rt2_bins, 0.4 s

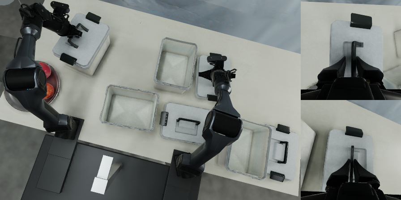R 462 -313 63, 48 -11 -87, 17 -96 22, 9. L 393 367 159, 31 -22 -92, -10 -97 20, 28. Camera 3 -49 981, 24 0 -97, 29 -95 7

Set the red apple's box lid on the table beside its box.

0 127 128 125 128 127 128 255 127 122 136 139 124 130 183
